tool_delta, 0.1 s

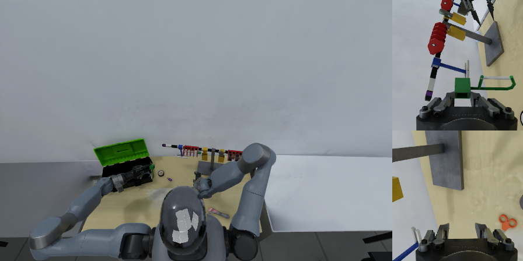R -45 1088 549, -26 74 62, -18 60 -78, 46. L -352 1005 584, 78 23 58, 0 93 -37, 27. Camera 1242, -2 74 68, 100 3 0

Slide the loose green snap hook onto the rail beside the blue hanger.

R500500500500500500502 L489484499504500504473
